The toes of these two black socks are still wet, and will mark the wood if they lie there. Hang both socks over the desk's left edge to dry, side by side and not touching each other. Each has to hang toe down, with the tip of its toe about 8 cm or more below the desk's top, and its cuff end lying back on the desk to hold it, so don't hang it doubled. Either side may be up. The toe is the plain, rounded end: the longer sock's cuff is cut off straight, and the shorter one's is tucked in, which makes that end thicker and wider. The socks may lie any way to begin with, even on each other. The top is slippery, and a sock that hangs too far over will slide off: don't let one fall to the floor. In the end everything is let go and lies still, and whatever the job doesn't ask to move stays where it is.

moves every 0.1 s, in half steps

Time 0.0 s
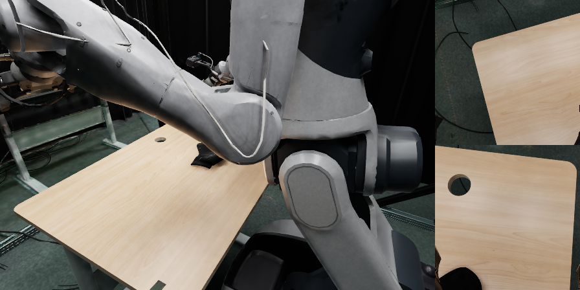C528 R470582508427560532538497593121e592540463 L400543381442558557571502570121e507539336

L533520523495512496493
L566538544491522492493
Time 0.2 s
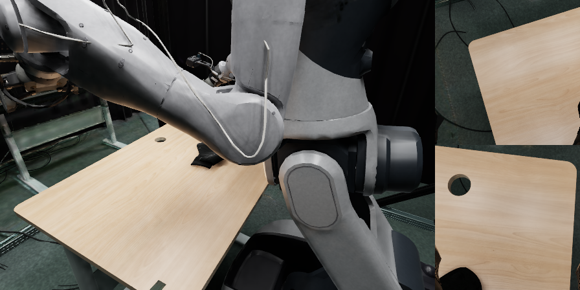C528 R470582508427560532538497593121e592540463 L404545383446560559575502567117e508539335

L592554561485534487484
L600558568482540487487e510490445
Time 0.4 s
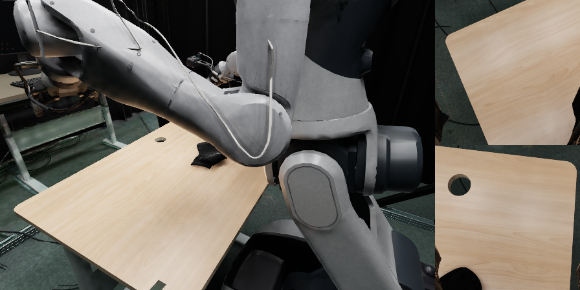C528 R470582508427560532538497593121e592540463 L414550390456565562582501557107e510538333

L601558569479546487479e489486430
L605564565474552488485
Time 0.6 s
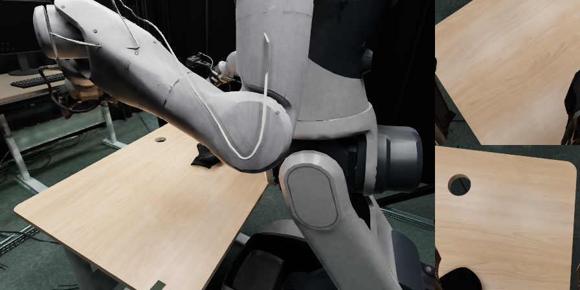C528 R470582508427560532538497593121e592540463 L424556397470572563591502542094e509537327

L602564565472554489478
L600560565472554492485e444484470
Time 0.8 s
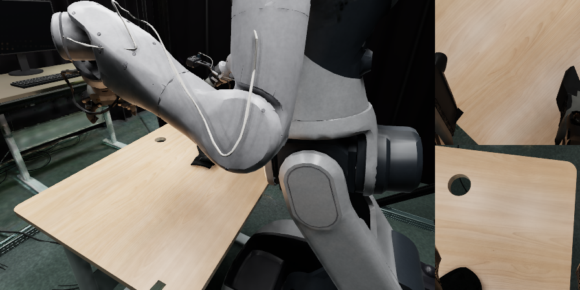C528 R470582508427560532538497593121e592540463 L435563403484579560597501524081e505536325

L595558564470554495480e431480472
L593560557467556498487
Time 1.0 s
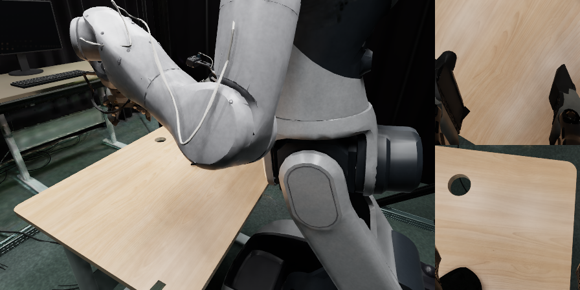C528 R470582508427560532538497593121e592540463 L444569409497585552600501505069e499534323

L591558560470556501482
L588556560472554502488e436490534
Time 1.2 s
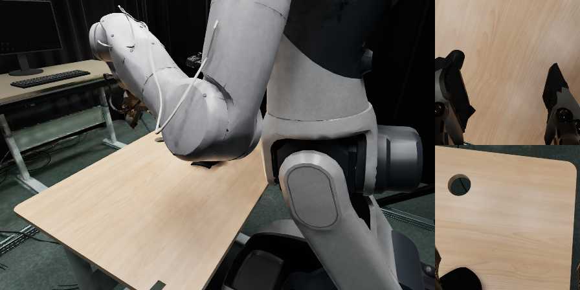C528 R470582508427560532538497593121e592540463 L453574415506590543599501485059e493534326

L591558563472554505489e426484539
L588562558471554509494
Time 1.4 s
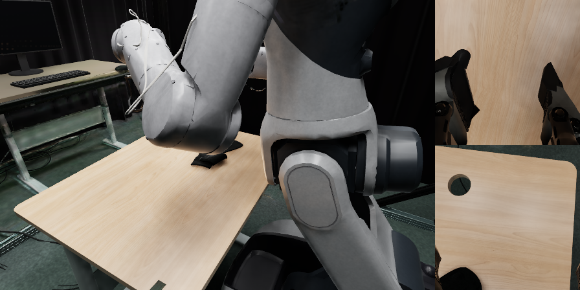C528 R470582508427560532538497593121e592540463 L460579420510593535596500471053e488533329

L591566557471554512500
L594566563474554515500e454486590
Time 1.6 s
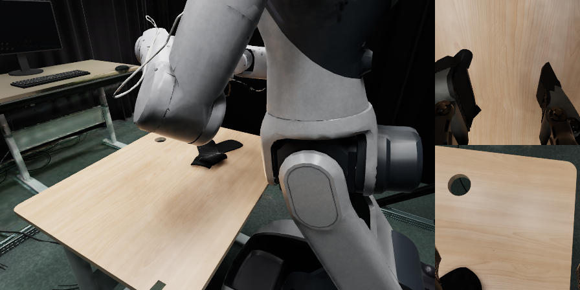C528 R470582508427560532538497593121e592540463 L472587426512597521587500450050e482532339

L591568563476552516500
L589570562478548516500
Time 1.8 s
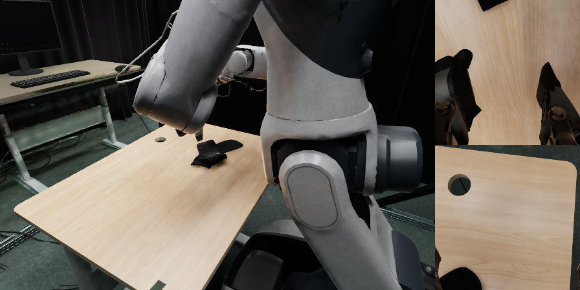C528 R470582508427560532538497593121e592540463 L480594433509599511576500435050e481531349

L583568556484540512500
L576566550487534512500e505484592
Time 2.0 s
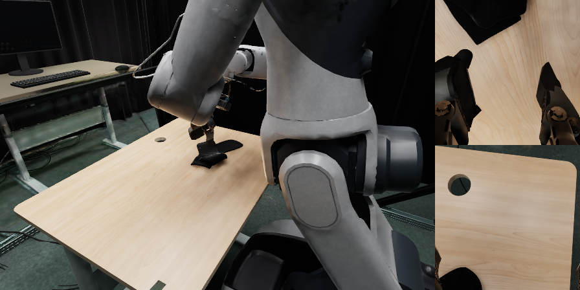C528 R470582508427560532538497593121e592540463 L489601438506600505567499426050e483531359

L559560538491524511500e497478577
L543554532494520510500
